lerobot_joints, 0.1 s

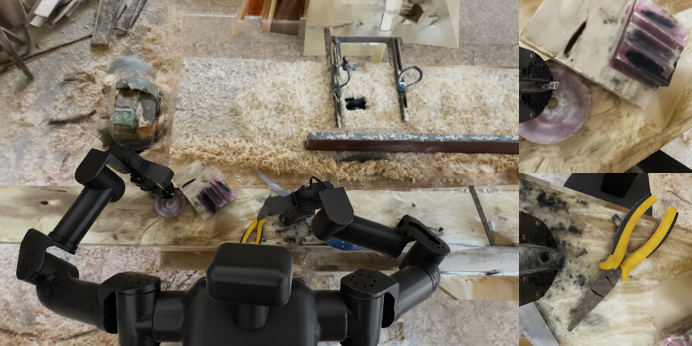R joints -37 -52 62 -139 24 60 83, 297 -115 19, -6 25 -97, 97 26 1, 22. L joints -30 63 -36 -104 -4 3 -87, 378 274 30, -16 -34 -93, -91 41 1, 7. Camera 11 -5 1263, 33 -2 -94, 0 -100 2
{"right_j1.pos": -36.6, "right_j2.pos": -51.6, "right_j3.pos": 61.5, "right_j4.pos": -138.5, "right_j5.pos": 23.7, "right_j6.pos": 59.6, "right_j7.pos": 82.6, "right_grip.pos": 21, "left_j1.pos": -29.8, "left_j2.pos": 62.9, "left_j3.pos": -36.1, "left_j4.pos": -103.5, "left_j5.pos": -3.8, "left_j6.pos": 3.1, "left_j7.pos": -86.9, "left_grip.pos": 7}

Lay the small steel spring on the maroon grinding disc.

{"right_j1.pos": -36.4, "right_j2.pos": -51.7, "right_j3.pos": 61.5, "right_j4.pos": -138.3, "right_j5.pos": 23.6, "right_j6.pos": 59.3, "right_j7.pos": 82.4, "right_grip.pos": 0, "left_j1.pos": -29.7, "left_j2.pos": 63.2, "left_j3.pos": -36.0, "left_j4.pos": -103.8, "left_j5.pos": -3.8, "left_j6.pos": 3.0, "left_j7.pos": -86.4, "left_grip.pos": 22}
